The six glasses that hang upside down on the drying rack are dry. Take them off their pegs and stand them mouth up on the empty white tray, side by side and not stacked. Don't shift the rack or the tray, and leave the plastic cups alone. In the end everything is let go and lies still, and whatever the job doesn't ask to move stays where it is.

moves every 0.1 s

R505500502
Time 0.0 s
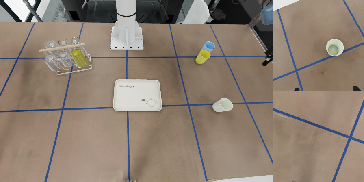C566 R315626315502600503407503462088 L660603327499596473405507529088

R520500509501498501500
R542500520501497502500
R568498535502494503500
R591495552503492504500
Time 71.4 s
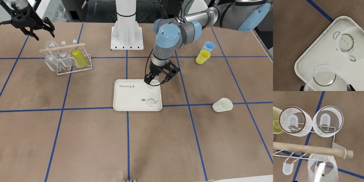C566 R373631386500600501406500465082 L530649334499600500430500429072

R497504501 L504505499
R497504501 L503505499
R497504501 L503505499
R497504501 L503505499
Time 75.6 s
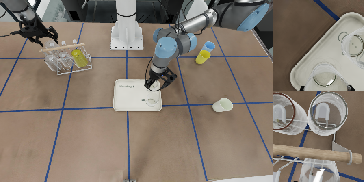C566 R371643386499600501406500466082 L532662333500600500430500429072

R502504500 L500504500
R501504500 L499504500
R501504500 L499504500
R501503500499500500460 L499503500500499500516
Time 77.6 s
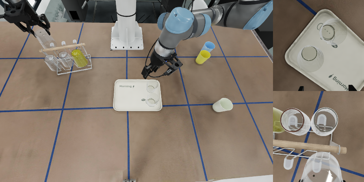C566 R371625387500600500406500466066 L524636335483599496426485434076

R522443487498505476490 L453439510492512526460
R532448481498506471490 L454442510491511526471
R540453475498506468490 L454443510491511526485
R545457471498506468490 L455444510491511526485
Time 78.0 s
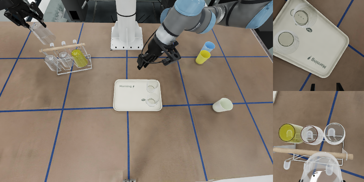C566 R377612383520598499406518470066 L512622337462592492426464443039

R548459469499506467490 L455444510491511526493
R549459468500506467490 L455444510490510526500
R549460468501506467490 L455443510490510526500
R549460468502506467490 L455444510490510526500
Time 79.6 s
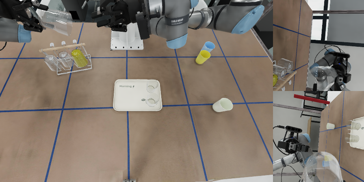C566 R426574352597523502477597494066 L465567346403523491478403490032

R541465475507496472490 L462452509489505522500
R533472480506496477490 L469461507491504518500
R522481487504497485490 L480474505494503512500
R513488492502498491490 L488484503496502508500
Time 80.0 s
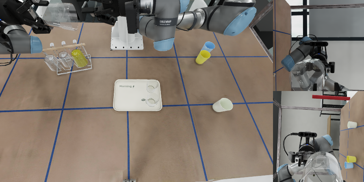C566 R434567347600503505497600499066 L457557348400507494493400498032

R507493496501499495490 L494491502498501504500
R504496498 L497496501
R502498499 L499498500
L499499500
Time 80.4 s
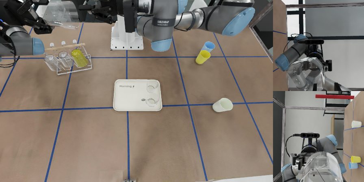C566 R436566346600500506500600500066 L456556348400504494496400500032

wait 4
R501500500 L499501499
R503500500 L497503498
R504500501 L496504497
R505500501 L495504497
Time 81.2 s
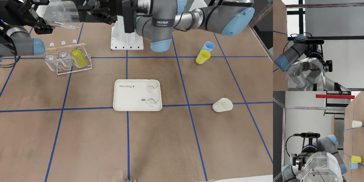C566 R436566346600500506500600500066 L455556348400504494496400500032

R505500501 L496503497
R505499501 L496502498
R505499500 L496501499
R505499500 L496501499
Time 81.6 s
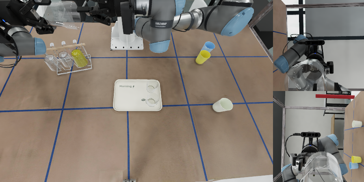C566 R437566346600500506500600500066 L454557347400504494496400500032

R505499500 L495500500
R505500501 L495500500
R505500501 L495500500
R504499501 L496500500
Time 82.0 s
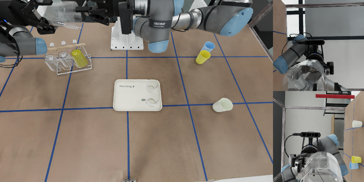C566 R439566346600500506500600500066 L453557347400504494496400500032

R504499501 L496501500
R504499500 L496501500
R504499500 L496501500
R504499500 L496500499
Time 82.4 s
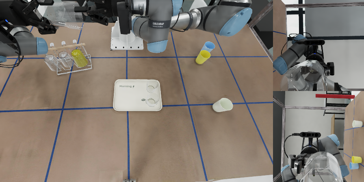C566 R439566346600500506500600500066 L452557347400504494496400500032

R504499500 L496500499
R504499501 L496500499
R504499501 L497500500
R503499501 L498501500500500500468
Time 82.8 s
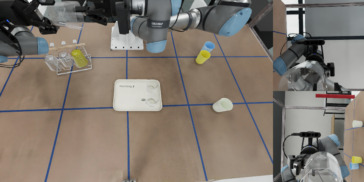C566 R440566346600500506500600500066 L451557347400504494496400500032

R502500501 L499501500500500500468
R501500500 L499501500500500500468
hold
L500500500500500500480
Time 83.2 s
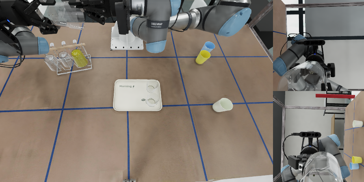C566 R441566346600500506500600500066 L451557347400504494496400500006

L500500500500500500495
L500500500500500500495
R500499500500500500514 L500500500500500500495
R499499500500500500512
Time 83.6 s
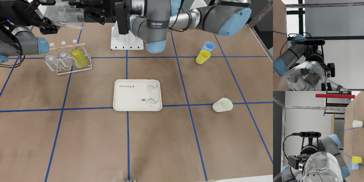C566 R441566346600500506500600500066 L451557347400504494496400500006

R499499500500500500512 L501500500
R498499500500500500512
R494500500500500500512 L507501500
R490500500 L513502499501500498495
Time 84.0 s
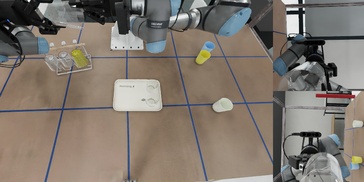C566 R440565346600500506500600500078 L451557347400504494496400500005

R486501499 L519503499501500497495
R484501499 L523505498502499496495
R485502499 L522505498502499497495
R486505500499501503500 L519509495503499495495
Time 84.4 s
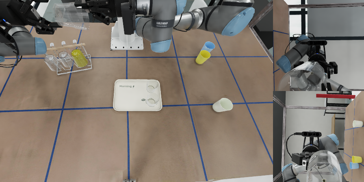C566 R437565346600500506500600500078 L456558347400507494494400498005

R487507501497501506500 L517512493504499493495
R488510502496501509500 L515516491505498491495
R488511503494501510500 L514518490506498489495
R489511503494501511500 L513518490506498489495
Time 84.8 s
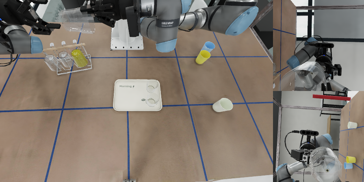C566 R435567347600506505494600497078 L459561345401513493487401494005

R490513504494501511500 L513519490506498489495
R492514504494501511500 L513520489506498489495
R493515505494501512500 L513521489506498488495
R494516505493501512500 L513521489506498488495
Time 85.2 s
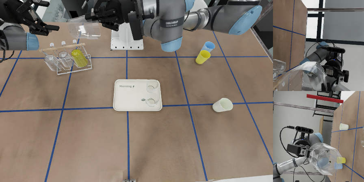C566 R433571348599515504485598491078 L461566343403523493478403489005

R494515505494501512500 L512520489506498488495
R494515505494501512500 L512520489506497489495
R494516505494500512500 L512520489505497489495
R494516506493500512500 L513520489505497488495
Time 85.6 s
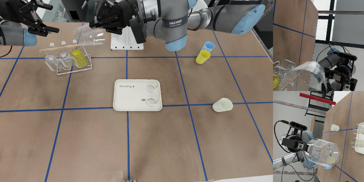C566 R432574349597525502475596486078 L464570340406532492469406484005

R495517506493500512500 L513521489505497488495
R495516506493500511500 L512520489505497489495
R495516506494499511500 L512520489505497489495
R495516506494499511500 L513520489506497489495
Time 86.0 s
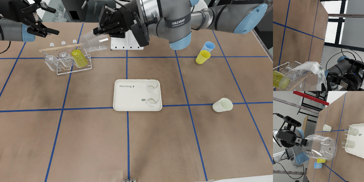C566 R431578350594534500467592480078 L466575338409541492461410479005

R495516506494499512500 L513520489506497488495
R495517506494499512500 L513521489506497488495
R495516506494499512500 L513520490505497489495
R495516507494498512500 L513520490505497489495
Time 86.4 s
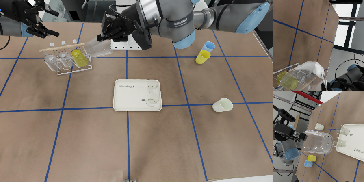C566 R430581351591542499459588476078 L468579336413549492454415474005

R495516507494498512500 L513520489505497489495
R495517507494497512500 L513520489505496488495
R495517507494497512500 L513520489505496488495
R495516506495497512500 L512519490505496489495
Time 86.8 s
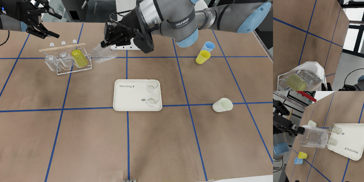C566 R429585353586552498450581470078 L471585333419558492446422469005

R495516506495497512500 L512519490504497489495
R495516507495497512500 L512518489504497489495
R495516507495497512500 L512518489504497489495
R494517507495497512500 L512518489505497488495
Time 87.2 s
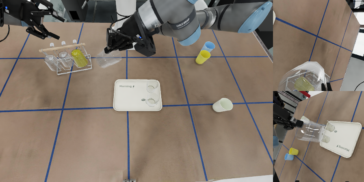C566 R428589354581559498444575465078 L474590331424565492441427465005

R495516506495497512500 L511517490505497489495
R494516506495497512500 L511517490505496489495
R495516506495496512500 L511518490504496489495
R494516506495496512500 L512519489504496488495
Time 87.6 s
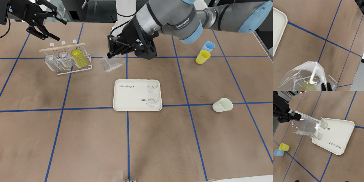C566 R427593355574567497437567460078 L477595329432573493435436460005

R494516506495496512500 L512519489504496488495
R495516506496496512500 L511518489504496489495
R495516506496496512500 L511518489504496489495
R495516507496496512500 L512518488504496489495
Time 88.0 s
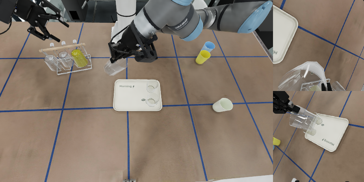C566 R426597357567574496433559455078 L479599326439579494431444455005

R494516507496495512500 L512519488504496488495
R494516507496495512500 L512519488504496488495
R494515506497495512500 L512518488504496489495
R494516506497495512500 L512518489504496489495
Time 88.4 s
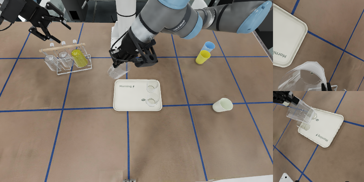C566 R424600358560580496429550451078 L482604324448585495427452451005

R494516506497495512500 L512518489504496489495
R495516506497495512500 L512519488504496488495
R495516507497494512500 L512519488504496488495
R495515506498495512500 L512518489504496489495
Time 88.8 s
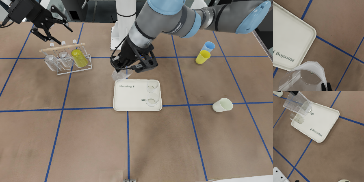C566 R423604359553585496427543447078 L484608322455589496425460448005

R495515506498494512500 L512518489504496489495
R495515506498494512500 L512518489504495489495
R495515507498494512500 L512519488504495488495
R495515507498494512500 L512519488504495488495
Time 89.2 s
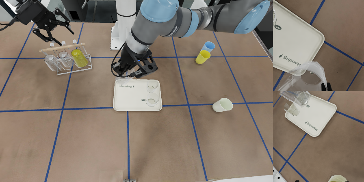C566 R422608361543590497426533442078 L487613319465594498423470443005

R495515506498494512500 L511518489503495488495
R495515506499494512500 L511518490503496488495
R495515506499494512500 L511519490503496488495
R494515507499494512500 L511519490503496488495
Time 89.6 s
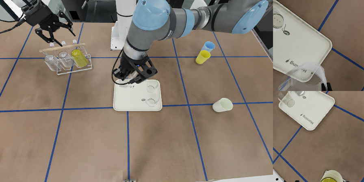C566 R421611362534594497426525438078 L490618316474597500423479440005

R494515507499494512500 L512520490504495488495
R495515506499494511500 L511519491503495489495
R495515506500494512500 L511519491503495489495
R495515506500494512500 L511519491503495488495
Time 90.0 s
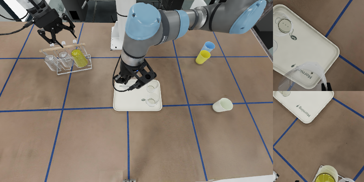C566 R420615364525597498427517434078 L492623314484599502424488436005

R495515506500494512500 L511519490503495488495
R495515507500494512500 L511519490503495488495
R495514506500494511500 L511518490503495488495
R495514507501494511500 L511518490503495489495
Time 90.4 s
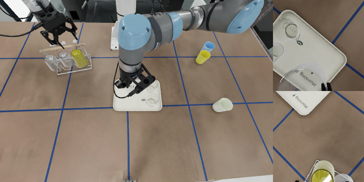C566 R419618365516599499429511431078 L495627312492600504426497433005

R495515506501494511500 L511519490503496489495
R495515507501494512500 L511519490502496490495
R494516506501494512500 L511519490502496490495
R494515506501495511500 L510518491502496490495
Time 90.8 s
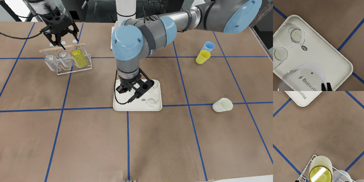C566 R418621366507600500432504427078 L497631309501600506428505430005

R495515506501496508500 L510518491501497493495
R495515505501498506500 L509518491501498495495
R496515505501499503500 L509517492501499497495
R496514504 L508516492
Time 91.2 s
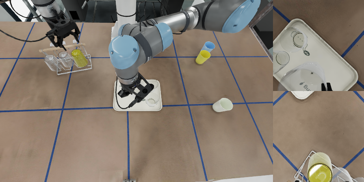C566 R417625368500600500434500425078 L500636307507600507430510429005

R496513504 L507514492
R497512503 L507513492
R497510503 L506511493
R498510502 L506510494
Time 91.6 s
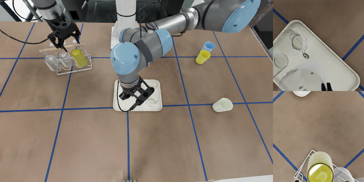C566 R416628369500600501434501425078 L501640306507599507430510429005

R498509502 L506509494
R498509502 L506509495
R498508501 L506509496
R498508501 L506509496
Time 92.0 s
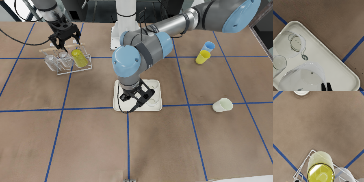C566 R416629369500600501434501425078 L502641305507599507430510429005

R499507501 L505509497
R499507501 L505508497
R499506501 L505508497
R499506501 L505507498
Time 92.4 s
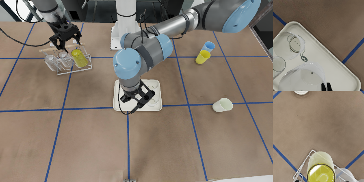C566 R416631369500600501434501425078 L502643304507599507430510429005

R498505500 L505507498
R498505500 L504506498
R498505500 L504506498
R499504500 L504506498
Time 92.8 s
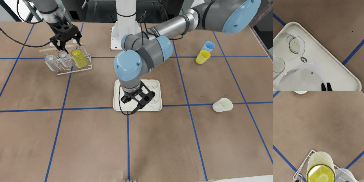C566 R416632369500600501434501425078 L503644304507599507430510429005

R499504501 L504506499
R499504501 L504506499
R499504501 L504506499
R499504501 L504506499
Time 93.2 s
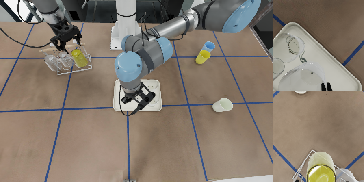C566 R416632369500600501434501425078 L503645303507599507430510429005

R499504500 L504506499
R498505500 L503506499
R498504500 L503506499
R498504500 L503505500
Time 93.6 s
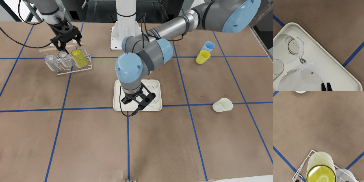C566 R416633369500600501434501425078 L503646303507599507430510429005

R499503500 L503504500
R499502500 L503503500
R499502500 L503502500
L503502500
L502502500
L502501500
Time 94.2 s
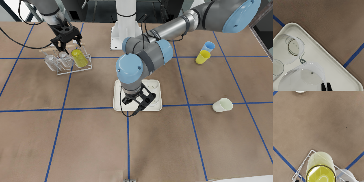C566 R415633369500600501434501425078 L504647303507599507430510429005

hold
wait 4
R500504501 L499504500
R500508501 L499508500
R500512502 L499511500
